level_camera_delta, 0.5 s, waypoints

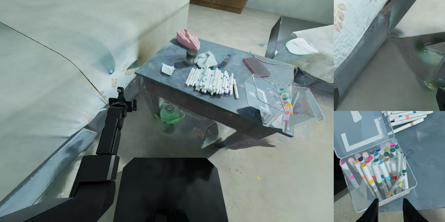R 500 194 206, -50 80 33, 57 2 82, 25. L -249 532 381, -10 56 82, 99 14 2, 99. Base. Camera 412, 0 87 50, 100 0 0

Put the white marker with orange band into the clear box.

R501498501501500500501 L500500500
